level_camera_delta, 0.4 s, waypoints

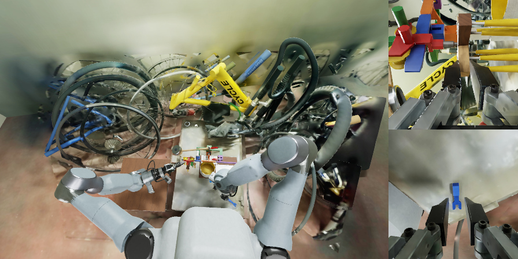R 191 1125 125, 21 96 -16, 61 0 79, 19. L -76 1029 310, 92 -1 40, 0 100 3, 12. Camera 1187, -1 89 46, 100 1 0

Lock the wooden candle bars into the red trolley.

R500500500500500500501 L500486500500500500488
